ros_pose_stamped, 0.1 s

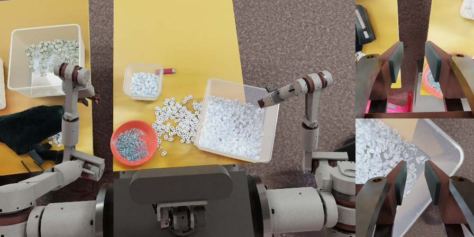R 395 -345 192, 22 2 -97, 34 -94 5, 24. L 441 325 181, 4 0 -100, 8 -100 1, 30. Camera 4 3 1302, 30 -1 -95, -6 -100 -1
right_pose: {position: {x: 0.3954, y: -0.3453, z: 0.1922}, orientation: {x: 0.978, y: 0.173, z: 0.113, w: 0.007}}
right_gripper: {position: 0.0236}
left_pose: {position: {x: 0.4414, y: 0.3248, z: 0.1808}, orientation: {x: 0.999, y: 0.042, z: 0.022, w: 0.002}}
left_gripper: {position: 0.0296}

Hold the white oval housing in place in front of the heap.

right_pose: {position: {x: 0.3975, y: -0.3381, z: 0.1972}, orientation: {x: 0.974, y: 0.198, z: 0.113, w: 0.005}}
right_gripper: {position: 0.0230}
left_pose: {position: {x: 0.4343, y: 0.3091, z: 0.1780}, orientation: {x: 0.999, y: 0.042, z: 0.025, w: 0.002}}
left_gripper: {position: 0.0289}
